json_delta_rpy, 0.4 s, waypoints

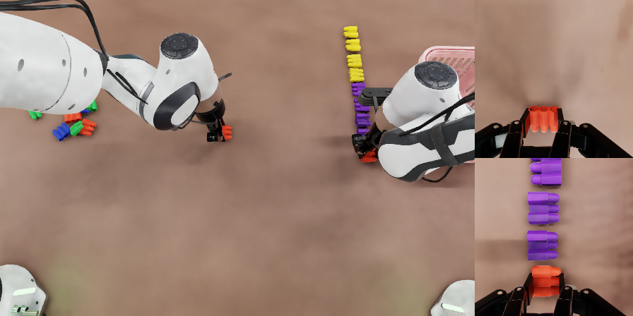R 381 -334 15, 0 0 -100, 4 -100 0, 36. L 432 58 16, 1 -16 -99, 100 3 0, 40. Camera -2 0 892, 38 1 -93, 3 -100 0

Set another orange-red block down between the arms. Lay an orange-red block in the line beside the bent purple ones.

{"right": {"position": {"x": -0.6, "y": 0.9, "z": 2.8}, "rotation": {"roll": 0.0, "pitch": 0.0, "yaw": -0.3}, "grip": 0.00}, "left": {"position": {"x": -2.0, "y": 1.4, "z": 2.1}, "rotation": {"roll": 0.1, "pitch": 0.1, "yaw": 0.0}, "grip": 0.00}}
